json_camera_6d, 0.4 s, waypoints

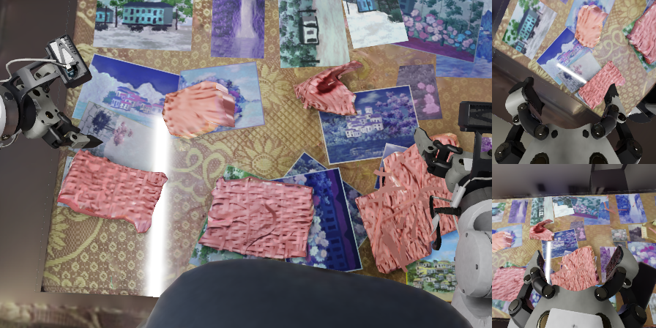R 316 -48 852, 4 -69 72, 100 5 -1, 121. L -264 -86 911, 45 -12 88, 54 83 -16, 115. Camera 1029, 0 -21 -98
{"right": {"position": [0.316, -0.048, 0.852], "rotation": [0.031, -0.722, -0.691, 0.999, 0.048, -0.006], "gripper": 0.121}, "left": {"position": [-0.264, -0.086, 0.911], "rotation": [0.712, -0.544, -0.444, 0.536, 0.829, -0.158], "gripper": 0.115}}

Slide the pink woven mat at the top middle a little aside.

{"right": {"position": [0.316, -0.048, 0.852], "rotation": [0.031, -0.722, -0.691, 0.999, 0.048, -0.006], "gripper": 0.121}, "left": {"position": [-0.258, -0.042, 0.939], "rotation": [0.911, -0.284, -0.298, 0.234, 0.953, -0.193], "gripper": 0.114}}
